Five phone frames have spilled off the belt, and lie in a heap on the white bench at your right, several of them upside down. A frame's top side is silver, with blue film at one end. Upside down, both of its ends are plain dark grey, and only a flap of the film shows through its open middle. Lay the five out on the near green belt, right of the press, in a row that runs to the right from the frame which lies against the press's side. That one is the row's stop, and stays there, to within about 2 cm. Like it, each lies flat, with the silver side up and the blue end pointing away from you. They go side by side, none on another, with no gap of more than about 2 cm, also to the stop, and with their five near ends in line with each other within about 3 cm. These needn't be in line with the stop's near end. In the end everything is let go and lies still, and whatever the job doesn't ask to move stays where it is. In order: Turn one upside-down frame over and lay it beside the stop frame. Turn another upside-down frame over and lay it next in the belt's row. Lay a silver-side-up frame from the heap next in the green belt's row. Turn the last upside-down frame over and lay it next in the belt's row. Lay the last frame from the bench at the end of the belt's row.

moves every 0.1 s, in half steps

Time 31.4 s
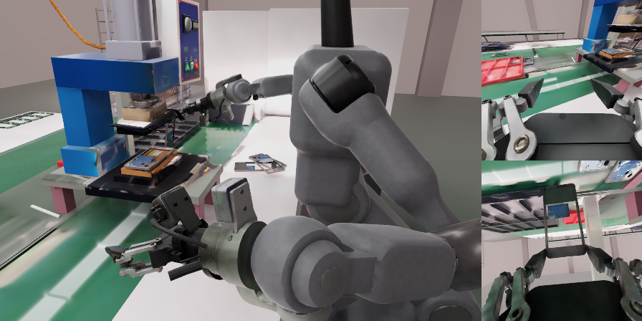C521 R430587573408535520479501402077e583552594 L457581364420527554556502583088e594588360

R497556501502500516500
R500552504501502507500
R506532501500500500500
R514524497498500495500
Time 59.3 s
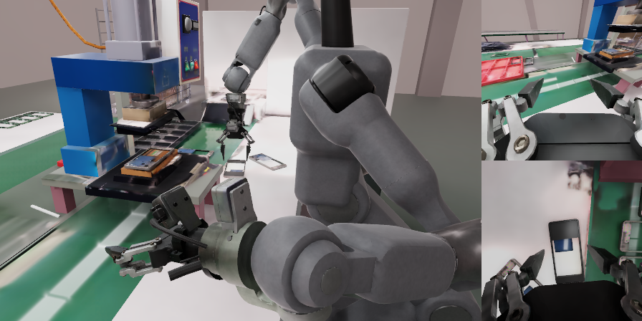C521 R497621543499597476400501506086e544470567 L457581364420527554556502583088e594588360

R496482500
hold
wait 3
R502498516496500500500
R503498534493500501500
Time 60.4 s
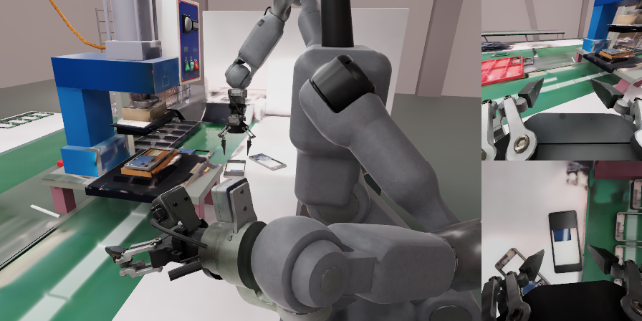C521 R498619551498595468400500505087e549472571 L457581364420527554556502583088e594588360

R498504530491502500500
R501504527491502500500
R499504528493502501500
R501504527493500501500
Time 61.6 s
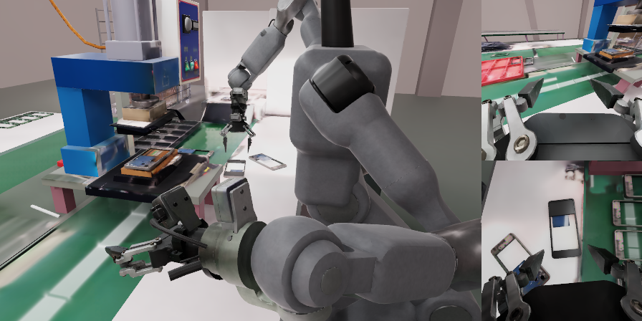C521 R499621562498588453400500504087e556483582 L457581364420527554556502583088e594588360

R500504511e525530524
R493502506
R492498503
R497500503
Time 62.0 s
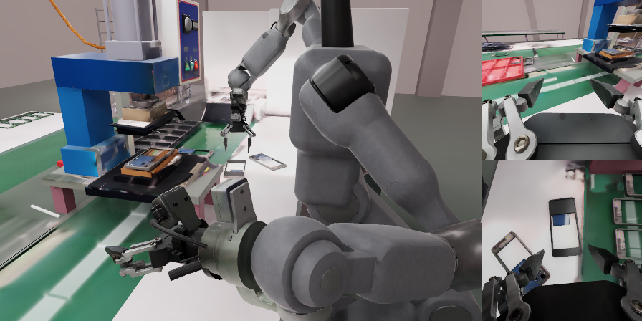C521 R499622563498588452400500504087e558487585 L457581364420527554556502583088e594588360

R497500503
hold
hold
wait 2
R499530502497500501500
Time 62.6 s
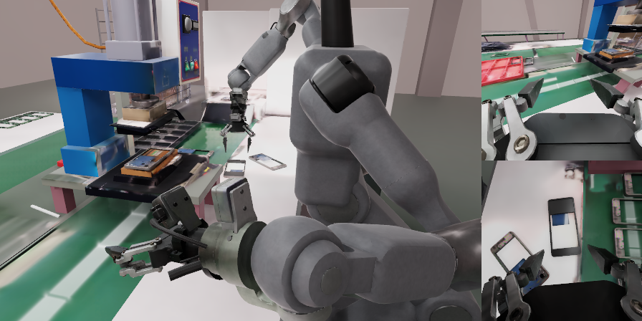C521 R498622564498588453400500504087e558488585 L457581364420527554556502583088e594588360

R496560505
R502558501
R503538497e506540520
R501516498e513526514
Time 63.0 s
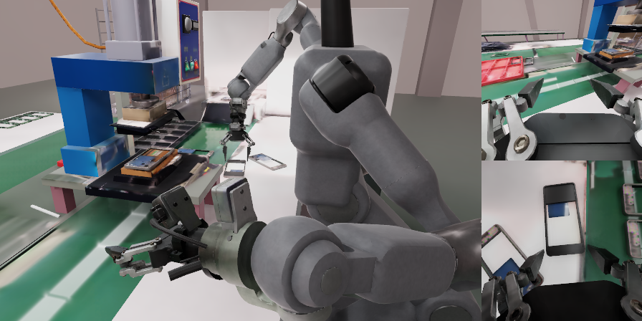C521 R498631564498588452400500504087e557495589 L457581364420527554556502583088e594588360

R498504495
R498500499497500501493
R501502498498502499493
R503502499500502500486
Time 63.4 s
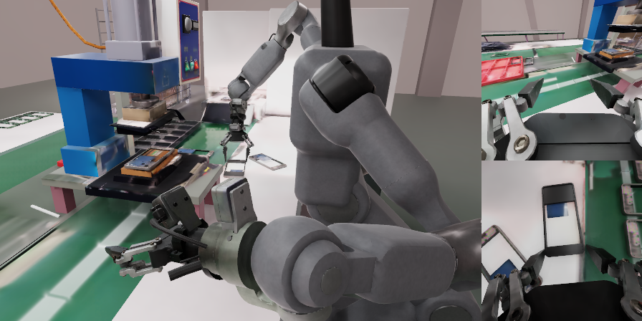C521 R498632564497587451400499505081e558496590 L457581364420527554556502583088e594588360

R503500499500500500486
R501500498500500500487
R501500498500500500489
R501500498500500500493
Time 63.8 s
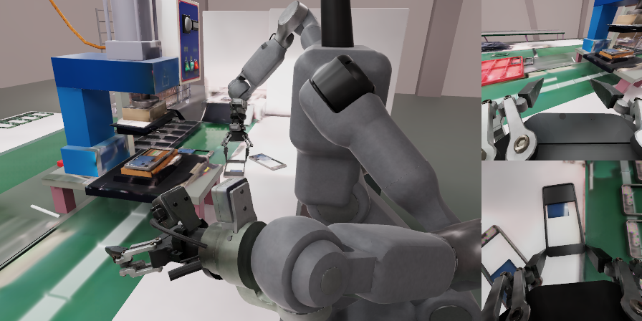C521 R498632564497587451400499505076e558496590 L457581364420527554556502583088e594588360

R501500498500500500493
R503486499500500500493
R502474501
R497432501
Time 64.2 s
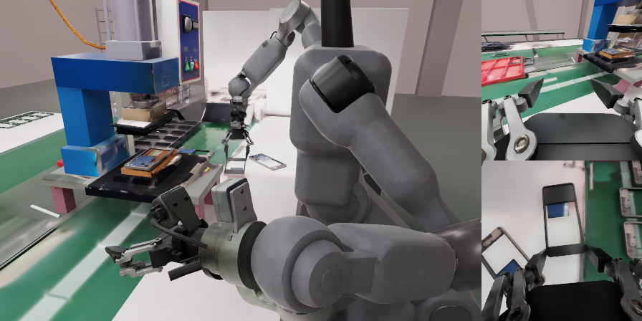C521 R498628564497587451400500505076e560494589 L457581364420527554556502583088e594588360

R498398499
R492428503e536470487
R496474505e522496501
R501498498
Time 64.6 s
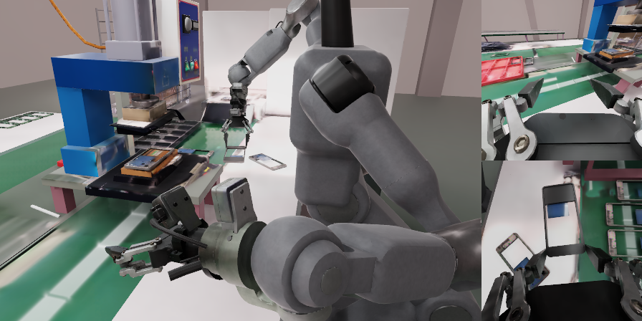C521 R498617564497587452400499505076e565488586 L457581364420527554556502583088e594588360

hold
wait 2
R492490509510490507509
R481480518520482515500
R468468523524478519500
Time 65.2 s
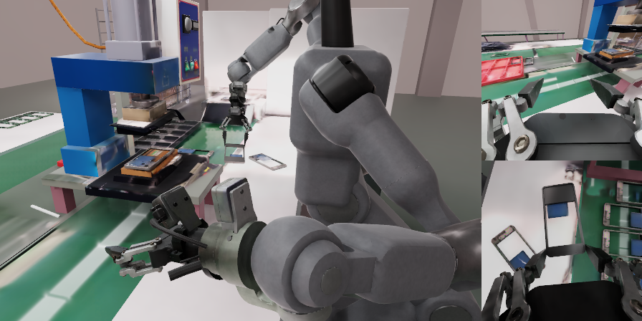C521 R496615567495591460400493496077e566486585 L457581364420527554556502583088e594588360

R467466527524478519500
R462464533524478521500e526486491
R459462535524478521500e528492495
R453460534522480520500
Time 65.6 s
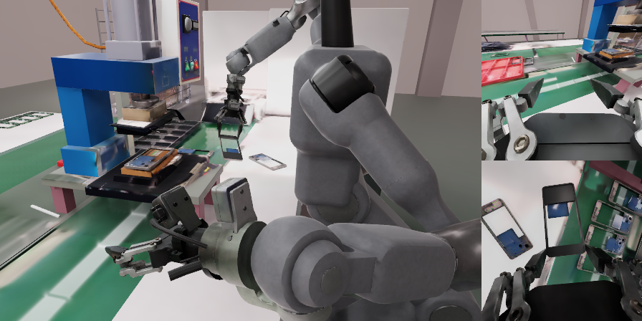C521 R488609575487596475404481478077e571482583 L457581364420527554556502583088e594588360

R453460534523478518500
R454460537524478519500
R454462535524478521500
R456464536524478521500
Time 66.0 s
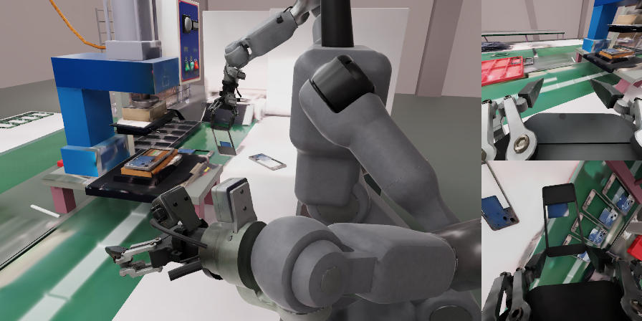C521 R479601584476597490413474459077e574480582 L457581364420527554556502583088e594588360

R459464535523480518500
R459468535523480518500
R456468536524478519500e523514508
R457470534522478520500
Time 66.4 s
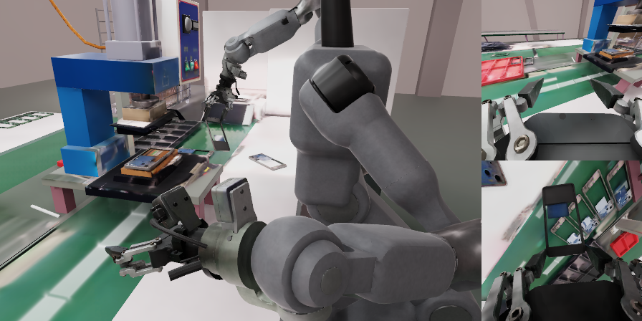C521 R471595592464593503424473440077e578481582 L457581364420527554556502583088e594588360

R454470530522480520500
R459472535523480518500
R460474533523478518500
R459476535522480520500
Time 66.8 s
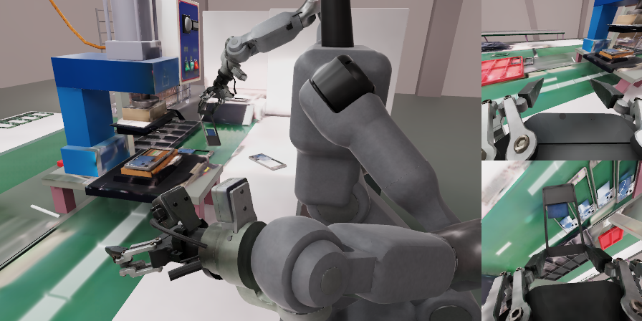C521 R462589600450586512439476424077e581485584 L457581364420527554556502583088e594588360

R461478535522480520500
R463488534521480518500
R463496536521480518500e500520511
R465502535523480518500
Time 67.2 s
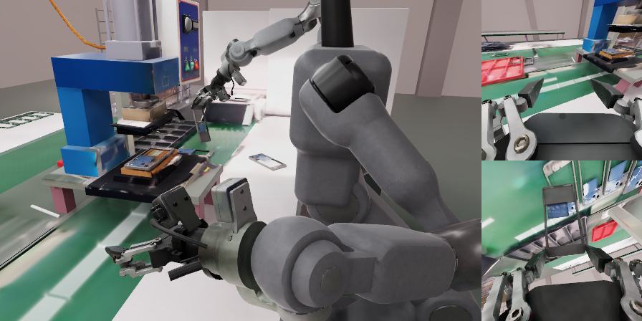C521 R453586607436575517456482412077e583489586 L457581364420527554556502583088e594588360

R472506534523480517500
R475508528521480516500
R477506529523482518500
R480506526523482518500
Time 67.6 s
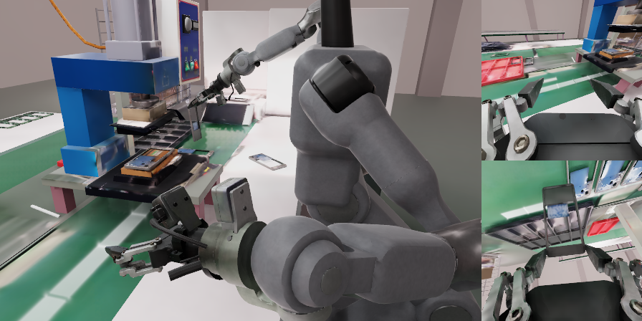C521 R447586613423561519472494404077e583494589 L457581364420527554556502583088e594588360

R484510521521480516500
R481516518516490524500
R477524514508500532500
R482540505504500530500
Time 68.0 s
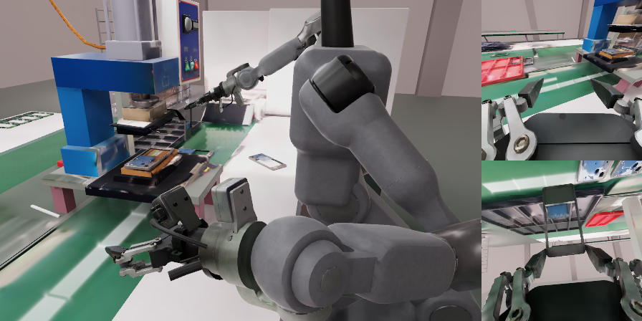C521 R441587616411542519479501402077e584504592 L457581364420527554556502583088e594588360

R487542505504500530500
R495542507502502520500
R498542504500502511500
R505522504500502504500
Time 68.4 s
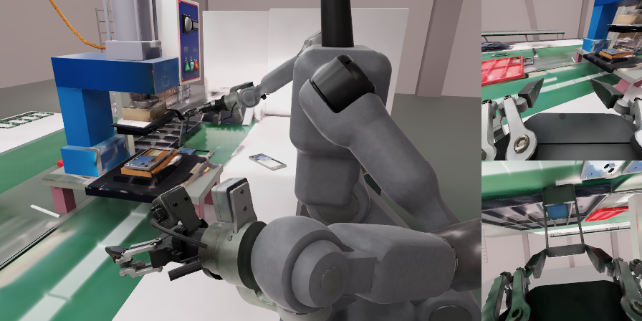C521 R440594616407530520479500402077e585518595 L457581364420527554556502583088e594588360

R514514504499502497500
R529512497498500488500
R541514491498500484500
R557524485496500479500
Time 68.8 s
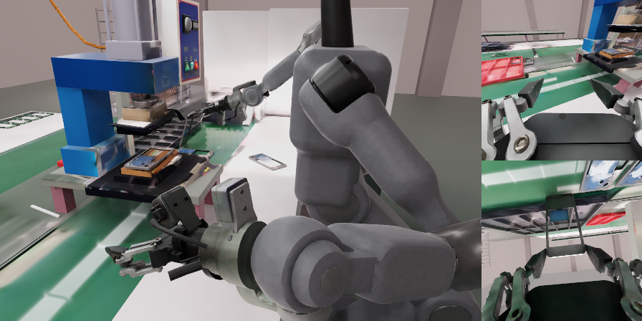C521 R446597615409537521478500403077e583509594 L457581364420527554556502583088e594588360

R566532483495498476500
R551526487497498481500
R550532491498500480500
R555542489495500476500
